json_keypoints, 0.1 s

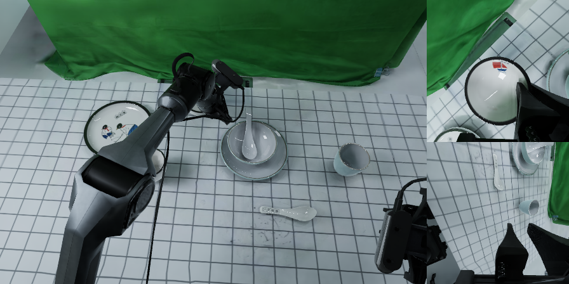R 231 -243 167, 48 11 -87, 87 -13 47, 34. L 535 96 58, 37 -14 -92, -66 -73 -15, 11. Camera 85 63 676, 49 4 -87, 8 -100 0
{"right": {"points": [173.6, -255.9, 271.3, 207.9, -239.3, 154.4, 254.8, -246.2, 179.5]}, "left": {"points": [491.1, 113.6, 167.9, 525.0, 85.1, 55.3, 545.4, 107.6, 59.9]}}

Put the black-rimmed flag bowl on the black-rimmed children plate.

{"right": {"points": [173.8, -255.9, 271.2, 207.7, -239.2, 154.1, 255.2, -246.2, 179.5]}, "left": {"points": [491.0, 115.7, 182.1, 531.2, 90.2, 71.5, 544.4, 104.9, 74.7]}}
